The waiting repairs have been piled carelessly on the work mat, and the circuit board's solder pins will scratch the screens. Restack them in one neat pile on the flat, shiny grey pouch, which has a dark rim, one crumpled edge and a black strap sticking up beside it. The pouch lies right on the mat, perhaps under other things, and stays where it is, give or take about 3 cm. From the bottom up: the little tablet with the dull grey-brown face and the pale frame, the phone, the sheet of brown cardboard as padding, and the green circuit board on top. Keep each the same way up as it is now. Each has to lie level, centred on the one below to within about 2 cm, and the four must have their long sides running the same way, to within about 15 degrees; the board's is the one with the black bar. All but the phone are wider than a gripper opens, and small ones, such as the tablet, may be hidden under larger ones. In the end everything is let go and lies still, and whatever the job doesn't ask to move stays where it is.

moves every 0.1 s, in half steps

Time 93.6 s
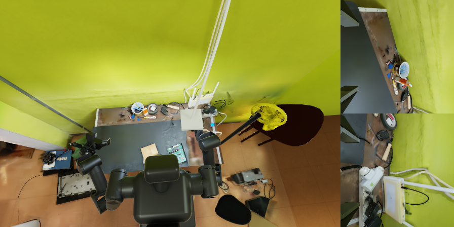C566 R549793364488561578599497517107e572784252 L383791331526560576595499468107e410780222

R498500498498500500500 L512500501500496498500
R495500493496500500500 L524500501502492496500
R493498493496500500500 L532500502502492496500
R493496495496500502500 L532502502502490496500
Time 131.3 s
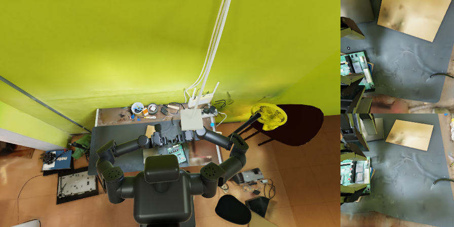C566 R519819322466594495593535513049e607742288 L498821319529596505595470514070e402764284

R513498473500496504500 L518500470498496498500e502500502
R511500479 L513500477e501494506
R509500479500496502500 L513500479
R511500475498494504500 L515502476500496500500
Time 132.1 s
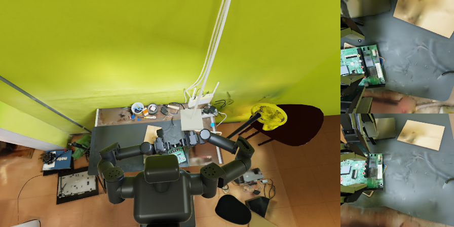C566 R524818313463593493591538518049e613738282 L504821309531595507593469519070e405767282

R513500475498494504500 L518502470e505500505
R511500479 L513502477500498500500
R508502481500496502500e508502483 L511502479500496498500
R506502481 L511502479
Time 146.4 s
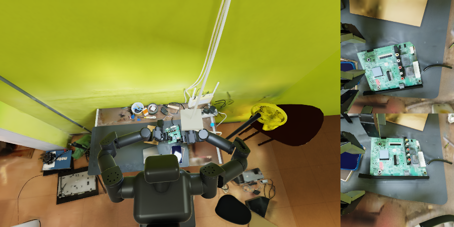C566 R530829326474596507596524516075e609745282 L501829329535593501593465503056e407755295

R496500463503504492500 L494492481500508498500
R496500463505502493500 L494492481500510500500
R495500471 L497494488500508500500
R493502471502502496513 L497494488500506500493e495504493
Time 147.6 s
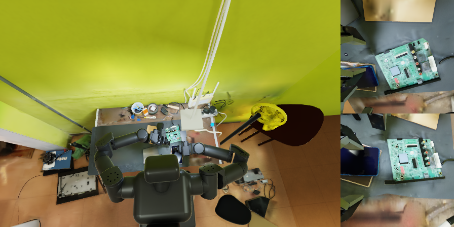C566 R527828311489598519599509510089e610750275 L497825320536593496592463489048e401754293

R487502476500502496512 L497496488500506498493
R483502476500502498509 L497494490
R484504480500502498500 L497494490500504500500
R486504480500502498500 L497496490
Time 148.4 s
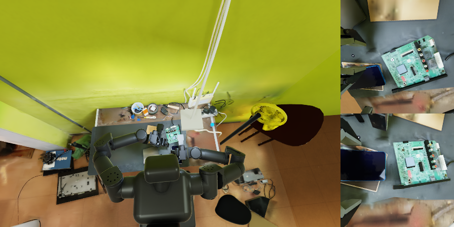C566 R523829306495597522600504507099e607755274 L496823317536593493591463484043e400753293

R492502485 L499498494500504500500
R490502485500502500500 L499498494
R492502487500502498500 L499496494
R490502485e493502509 L499496494500502500500
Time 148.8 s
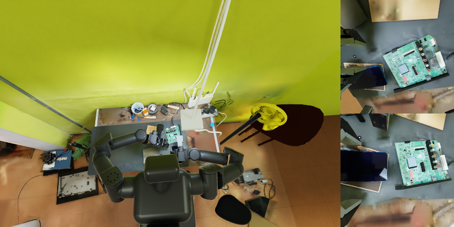C566 R522829304497597523600502506099e606757274 L496823316536593493591463483043e399752293

R488502484500500500500e495502509 L499496494500504500500
R491500489502500498500 L499496492
R491500489 L499498492
R490502487500502500500 L499498492500502498500
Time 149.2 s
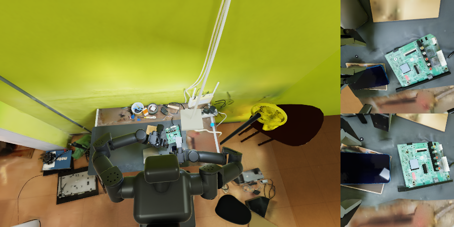C566 R521829303498597524600500505099e605757274 L495822315536593493591463481043e399752292

R491502489 L499498494
R493500489 L499500494
R497500494 L500500496
R497500496
R498500496
R498500496
R498500496
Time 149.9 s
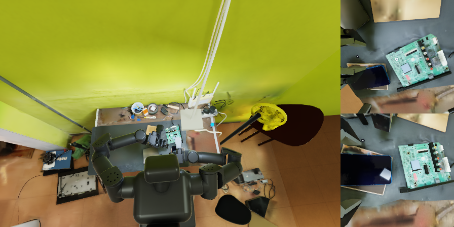C566 R520829302498597524600500505099e604758274 L495822314537593493591462481043e398752292

hold
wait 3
R494522497
R491544495500502498500
R495548495
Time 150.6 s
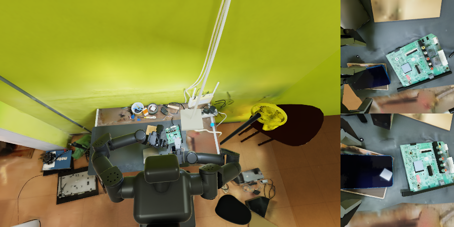C566 R519834301499597524600500504100e602760274 L495822314537593492591462480043e398752292

R497536496
R500524500
R500520500
R500514502
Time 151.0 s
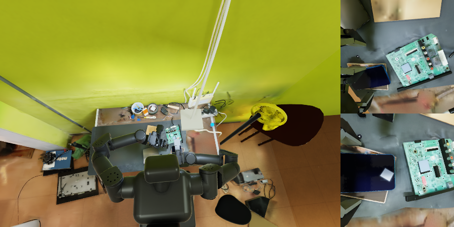C566 R519839301499597524600500504100e601762273 L495822314537593492591462480043e398752292

R500510502
R500506502500500500468
R502504502500500500468
R502502502500500500476
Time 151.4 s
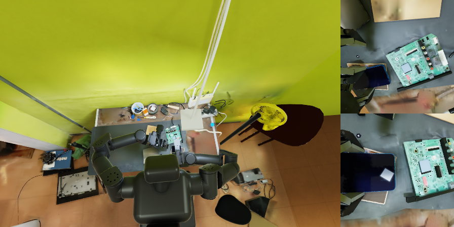C566 R519840301499597524600500504078e601762273 L495822314537593492591462480043e398752292

R502502502500500500491
R502502502500500500491
R502502502500500500491
R502498502
R502494502
R502484502
R500476502
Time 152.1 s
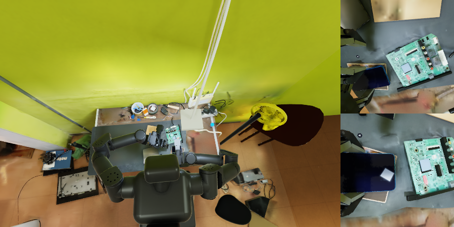C566 R519838300499597523600500504078e601762273 L495822314537593492591462480043e398752292

R498466504
R498462504
R497474506e505488513
R497488506e503492512
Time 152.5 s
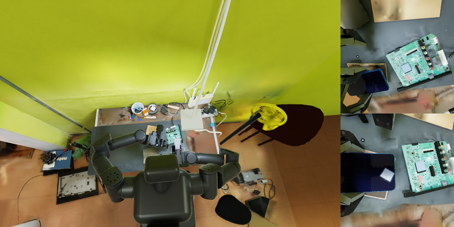C566 R519833301499597523600500504078e602760274 L495822314537593492591462480043e398752292

R500496504
R498496502
R498496502
R498496502
hold
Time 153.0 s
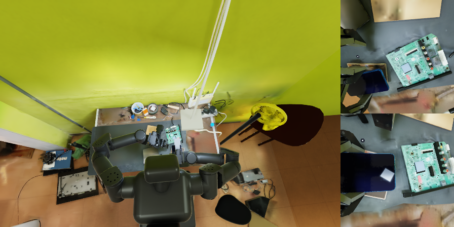C566 R519833301499597524600500504078e603759275 L495822314537593492591462480043e398752292

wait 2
R527498495
R554498490
R572502489
R572506489500502500490
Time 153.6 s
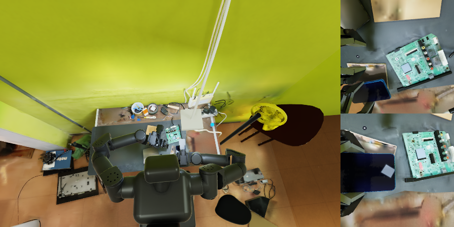C566 R529833300499597524600501504078e610753271 L495822314537593492591462480043e398752292

R576508491
R549506494
R548508500
R556512503
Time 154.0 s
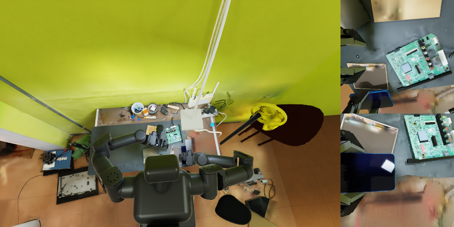C566 R540834299498597524600501503078e616744267 L495822314537593492591462480043e398752292

R574514505
R552510504
R541510507
R535512508
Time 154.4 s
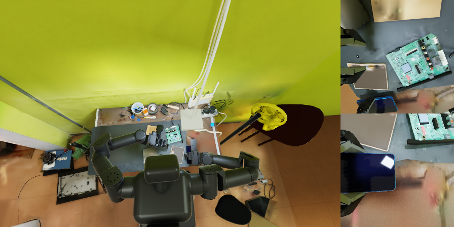C566 R550836300498597524600501503078e620738264 L495822314537593492591462480043e398752292

R539514511
R531512510
R519506506
R515508506
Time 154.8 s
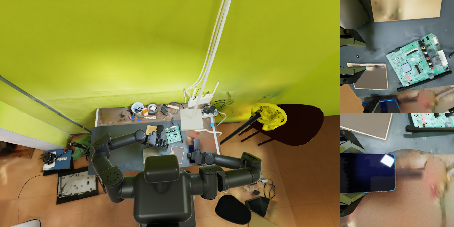C566 R555838302499597524600501503078e621735263 L495822314537593492591462480043e398752292

R513510506
R517512506
R514512504
R510508503
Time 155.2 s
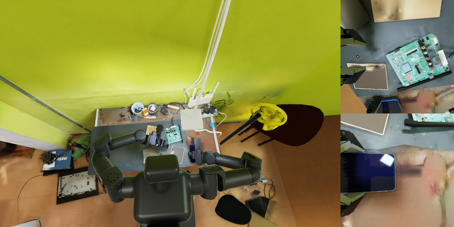C566 R557840303499597524600501503078e621735262 L495822314537593492591462480043e398752292

R508510501
R506514499
R504512498500500498514
R500506496500502498514
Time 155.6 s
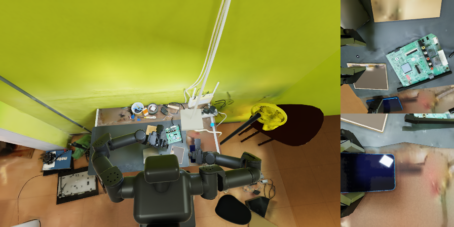C566 R557841303499597525600500502083e621736263 L495822314537593492591462480043e398752292

R500502498500502500511
R500504496
R500504496
R502502496
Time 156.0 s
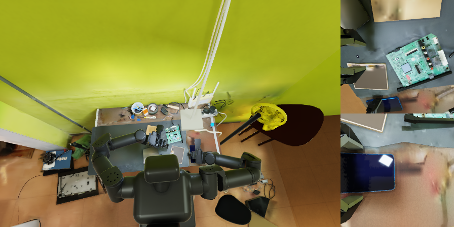C566 R557841303499597525600500502090e621736263 L495822314537593492591462480043e398752292

hold
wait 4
R496490500498500502500 L504500498
R490480499 L506500497
R485474504500500504500 L507500495
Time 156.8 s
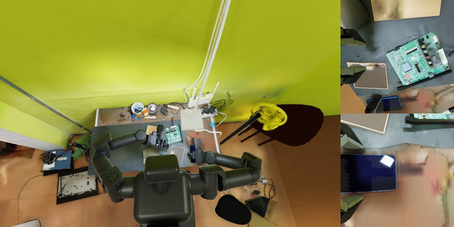C566 R557839302498597523600501502090e621735262 L496822314537593492590462480043e399752292

R480478502497502508487 L507502493
R476480501495504509487 L511504491500502502500
R471480503495504509490 L513506490
R471480503497504510500 L513506490
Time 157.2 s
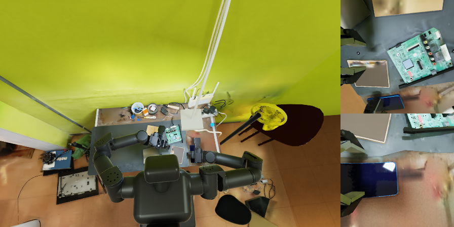C566 R553836301493598519600507499078e622734263 L498822312536593492591463479043e400753293

R473482503497502510500 L509508491
R472482501497504510487 L511506489
R471484503497504510487 L513506490
R468484500495504511491 L516506488
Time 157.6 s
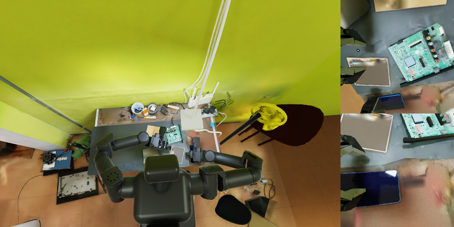C566 R548834300488598515599513495067e622734263 L500823310536593492591463480043e402755293

R468484502494504513500 L514506488
R468484502497504512500 L514506488
R470486500497504512488 L514508488
R468488500497506512488 L514506488
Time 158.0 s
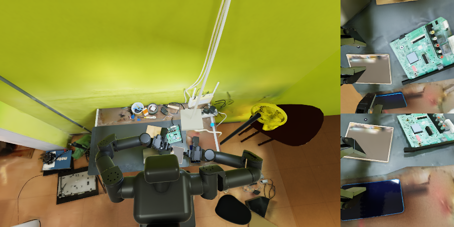C566 R542831300480597512597521491060e621734264 L503824308536593492591463480043e403756293

R473488503497506510491 L511506489
R474488501497504510500 L511506491
R476490501499504508500 L509506491
R478490501499504508500 L509504493
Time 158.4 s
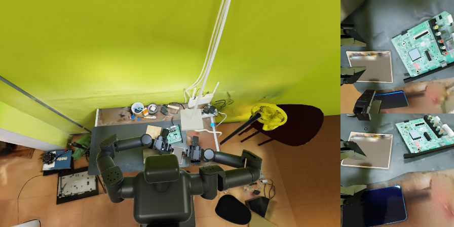C566 R538830300475596511596526487054e621735264 L505825307536593492591463480043e405757293

R480492498497502508500 L507504495
R484494500497502506488 L507504495
R484494502499502506488 L505504495
R486494502499502506491 L505504495
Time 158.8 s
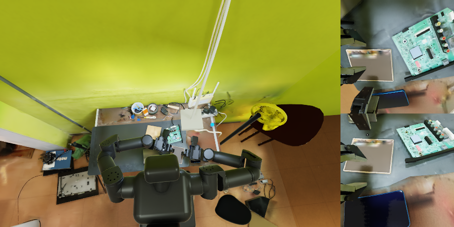C566 R535829299471595509594530485044e621735265 L507826306536593492591463480043e406758293

R486494500499502506500 L505504495
R486494500499502506500 L505504495
R486494500 L505502495
R486494500500502504500 L504502497
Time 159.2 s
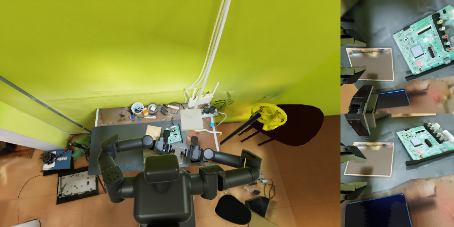C566 R533828299469594509593533484042e621736265 L507826305536593492591463479043e406759293

R486494498497504506500 L506504497
R486494498497504506500 L504504497
R486494500 L505504495
R486494500500502504500 L504504497
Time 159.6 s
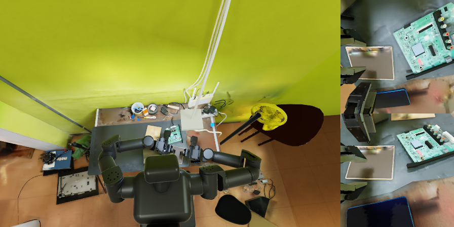C566 R531828299466594508592535481042e620736265 L509826304536593492591463479043e407759293

R486494500499502506500 L505504495
R486494500499502506500 L504504497
R492496501 L502504496
R494496499
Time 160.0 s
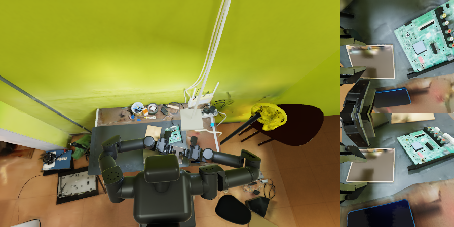C566 R530827299464593508591537480042e620737265 L509826303536593492590463479043e408760292

R496498500
R496498502
R496498502
R498498502
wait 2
R498510500 L500512500
R500522500 L500524500
R502530498 L498530498
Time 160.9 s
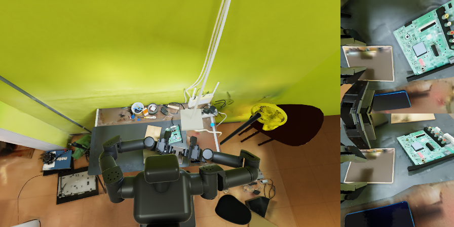C566 R529829299463593509590538480042e620738265 L509830304536593492591463480043e408760292

R504528498 L498526498
R502526496 L500524498
R502526496 L500522498498500498500
R500522496 L500518498
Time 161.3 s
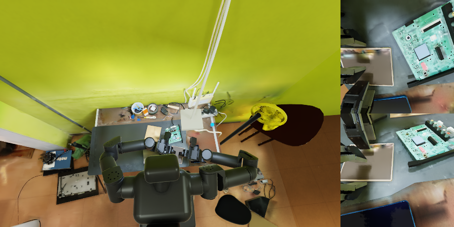C566 R529834299463593508590538480042e619740265 L509834303537593492590462480043e409762291

R502518498 L498516498
R502516498 L500514498
R502514498 L500512498
R500512496 L502508498
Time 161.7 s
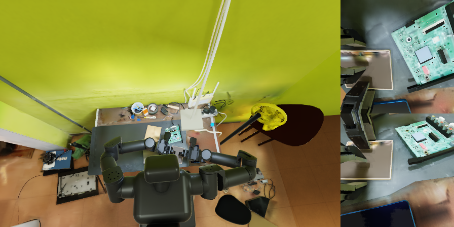C566 R529837299463593509590538480042e618742266 L509837303537593492591462480043e410762291

R500508498500498500489 L502504498500500500489
R502506498500498500489 L500502498500500500489
R502504498500498500485 L500502500500500500485
R502504498500500500491 L500502500500500500491
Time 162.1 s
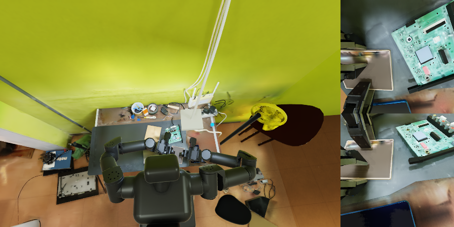C566 R529837299463593508591538481028e618742266 L509838303536593492591463480028e410762291

R500504498500500500487 L500502500500500500488
R498502500500500500490 L502502498498500500491
R496500500500500500493 L504502498498500498493
R492498499 L504498497
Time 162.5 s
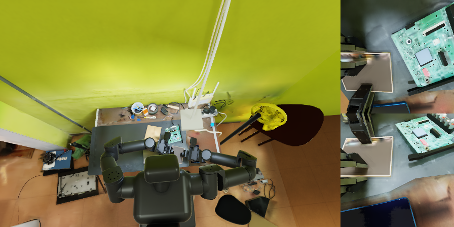C566 R531838299465593508591536480020e618742266 L508838304535593492591464480020e410762291

R492494499 L504494497
R492490499 L504490497
R492482499 L506482497
R494476501 L508474497
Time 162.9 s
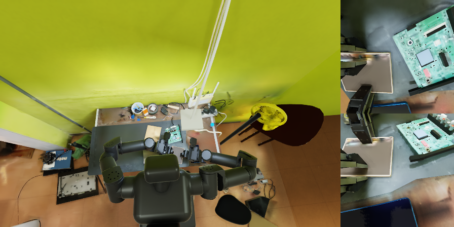C566 R530837298465593508591536480019e618741265 L508837303535593492591464480019e409762291

R494470503 L508466501
R494466503 L508462501
R494470503 L510468501e497502496
R494482503 L510480501e501506494
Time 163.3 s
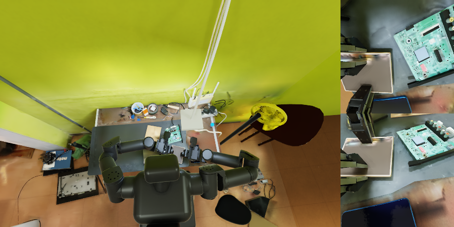C566 R530832299465593508591536480019e619739265 L508832304535593492591464480019e408761291

R494492501 L508488497
R494494501 L508492497
R494494501 L508492497
R494494501 L508492497
R494494501 L508492499
R494494501 L508494497
R494494501 L506494497
R494494501 L506494497
R494496501 L506494497
R494496501 L508494497
R494496501 L508494497
R494496501 L506494497
R494496501 L506494497
R488484501500496502500 L502484496500498498500
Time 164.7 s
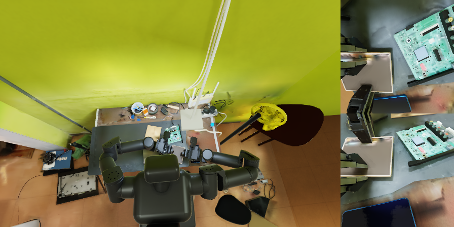C566 R530831299465593508591536480019e620738265 L508831303536593492591464481019e407762290

R484474502 L498472496
R481468504502494504500 L494468497500496498500
R481466504502494504500 L494466497
R484470502 L497470496498496496500
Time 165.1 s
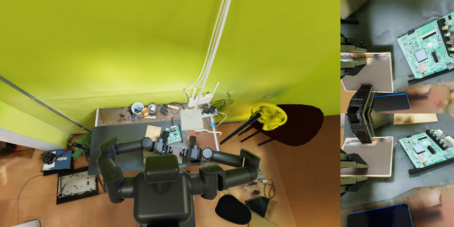C566 R528826299464593507591537483019e620737266 L505826303536593493592464483019e404761289

R479472504502494502500 L492472497498494496500
R475474503500492502500 L489474495500492498500
R471474503500490502500 L485474494500492498500
R471476503502490502500 L485476494500494498500
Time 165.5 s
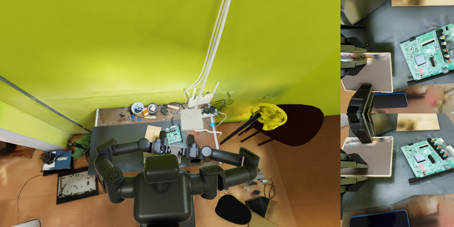C566 R525822299464593505592536487019e619738268 L502822302536593495592464488019e400759287

R469476502502490502500 L485476494500492498500
R469476502500492502500 L485474494498492498500
R472476501500492502500 L487476494498494498500
R471478503502490502500 L484478496500492496500
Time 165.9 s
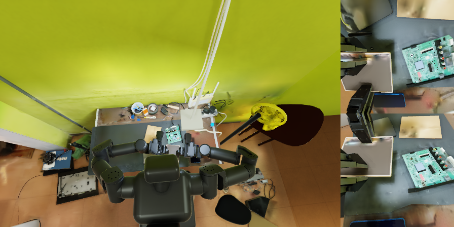C566 R521818300464593503593536493019e617740271 L497818302536593497593464493019e395758284

R468480502502488504500 L483482494500492496500
R466482502500490504500 L481482494500490498500
R468484502500490502500 L480480496500490498500
R466484502500488502500 L481480494500492496500
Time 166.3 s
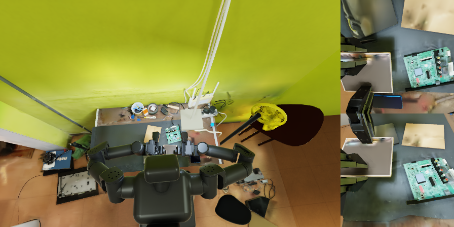C566 R515815300464593500593536499019e614743275 L492816300536593499593464500019e390756280

R468482502500488502500 L481480494500492496500
R468482502500490502500 L482480496500490498500
R474486501500492502500 L488484497500492498500
R472490501500492502500 L486486496500492496500
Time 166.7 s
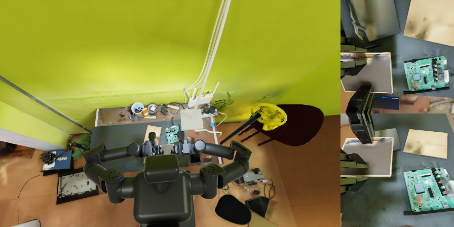C566 R511813301464593498593536505019e611745279 L487813299536593501593464506019e385754276

R468490500500490504500 L482486496500492496500
R466490502500488504500 L480486496502490496500
R466490502500488502500 L481486494502490496500e479492471
R464490500500488502500e472524519 L481486494500490498500
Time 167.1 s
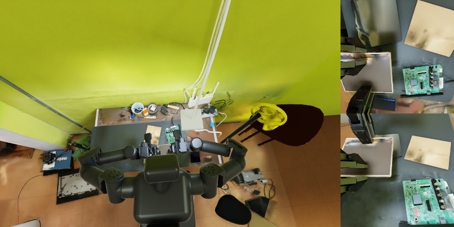C566 R505811302464593496592536513019e606748283 L482812298536593504592464512019e381751271

R466490500500490502500e472524519 L481486494500490498500
R464490498498490502500 L478486495500490496500
R474492497498492502500 L488490497500494496500
R474494499500492502500 L488492499500494498500
